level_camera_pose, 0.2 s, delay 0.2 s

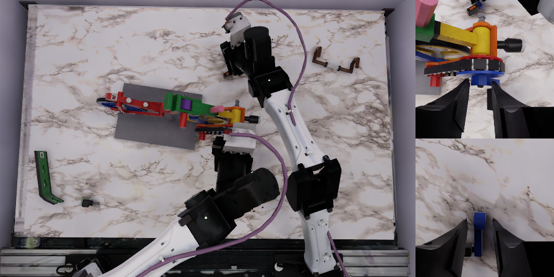R 80 818 316, -39 66 65, 86 1 51, 34. L 68 667 52, 13 52 84, 99 -8 -9, 25. Camera 853, 1 100 8, 100 -1 0
R520704329461566565586501551034 L517667263513552584599492491025

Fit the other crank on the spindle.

R520707329461567564586502550034 L517667263513552584599491490000
